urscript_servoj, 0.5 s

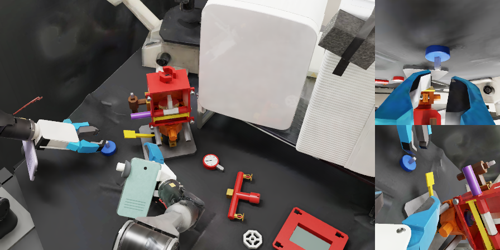R joints 14 88 -32 -78 -48 122, 330 0 99, 43 81 -41, 63 6 78, 76. L joints 18 67 -31 -54 41 42, 335 170 66, 65 -40 -65, 52 85 0, 31. Camera -191 -482 1119, 53 34 -78, 54 -84 0
servoj([0.2394, 1.5345, -0.5608, -1.3657, -0.8459, 2.1373]) # right
rq_move(112) # right
servoj([0.3096, 1.1702, -0.5349, -0.9491, 0.7136, 0.7254]) # left
rq_move(197) # left

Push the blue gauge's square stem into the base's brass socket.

servoj([0.1984, 1.5635, -0.5332, -1.4136, -0.9568, 2.2060]) # right
rq_move(111) # right
servoj([0.3094, 1.1724, -0.5384, -0.9536, 0.7122, 0.7356]) # left
rq_move(196) # left
